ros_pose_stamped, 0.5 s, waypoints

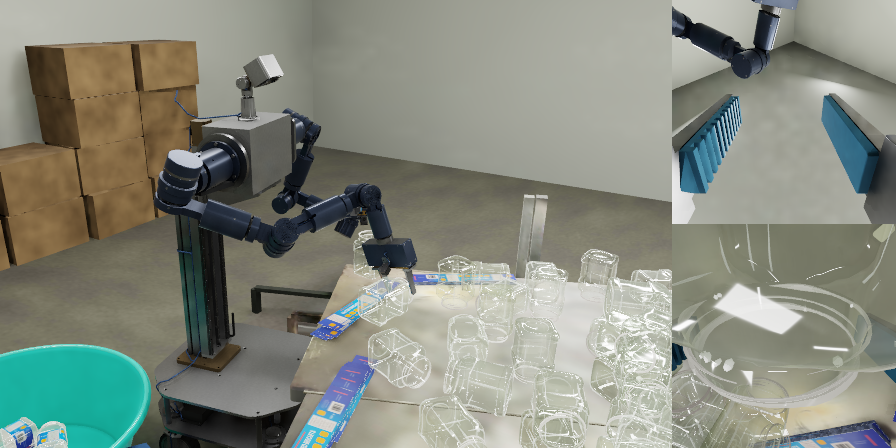R 542 -94 113, 31 6 -95, -88 38 -27, 88. L 320 273 225, 44 -81 38, 88 47 -1, 47. Camera 918 -1671 909, -33 88 -34, 94 35 0
right_pose: {position: {x: 0.5419, y: -0.0940, z: 0.1128}, orientation: {x: -0.552, y: 0.818, z: -0.065, w: 0.147}}
right_gripper: {position: 0.0880}
left_pose: {position: {x: 0.3201, y: 0.2727, z: 0.2249}, orientation: {x: 0.283, y: 0.480, z: -0.427, w: 0.712}}
left_gripper: {position: 0.0466}

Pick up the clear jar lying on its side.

right_pose: {position: {x: 0.4477, y: -0.0107, z: 0.1542}, orientation: {x: -0.645, y: 0.739, z: 0.128, w: 0.144}}
right_gripper: {position: 0.0477}
left_pose: {position: {x: 0.3201, y: 0.2726, z: 0.2250}, orientation: {x: 0.283, y: 0.480, z: -0.428, w: 0.712}}
left_gripper: {position: 0.0459}
